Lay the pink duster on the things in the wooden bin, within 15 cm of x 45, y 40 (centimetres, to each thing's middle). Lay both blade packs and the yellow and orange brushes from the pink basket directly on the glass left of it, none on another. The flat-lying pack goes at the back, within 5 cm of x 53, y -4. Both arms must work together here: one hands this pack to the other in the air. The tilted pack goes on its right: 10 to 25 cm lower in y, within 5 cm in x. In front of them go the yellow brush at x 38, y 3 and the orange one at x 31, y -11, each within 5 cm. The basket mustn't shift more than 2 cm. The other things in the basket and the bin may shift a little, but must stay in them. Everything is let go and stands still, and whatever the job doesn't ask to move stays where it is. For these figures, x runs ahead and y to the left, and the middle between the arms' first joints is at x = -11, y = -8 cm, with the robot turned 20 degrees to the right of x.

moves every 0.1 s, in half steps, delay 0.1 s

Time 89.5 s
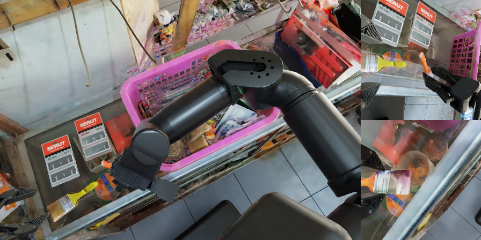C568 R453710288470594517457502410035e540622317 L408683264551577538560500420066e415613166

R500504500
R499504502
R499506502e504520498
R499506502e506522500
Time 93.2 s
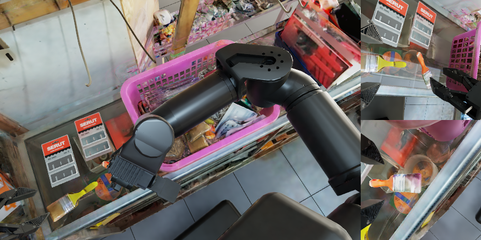C568 R454699288469593517457502410059e542621319 L408683264551577538560500420066e415613166

hold
hold
hold
hold
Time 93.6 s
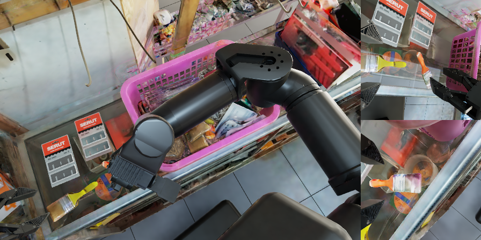C568 R454699288469593517457502410059e542621319 L408683264551577538560500420066e415613166

hold
hold
hold
hold
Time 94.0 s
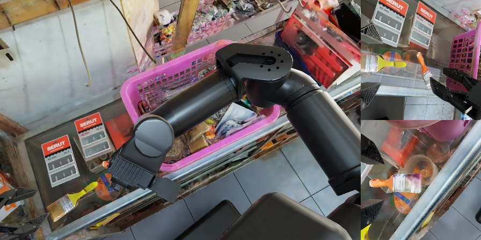C568 R454699288469593517457502410059e542621319 L408683264551577538560500420066e415613166

done
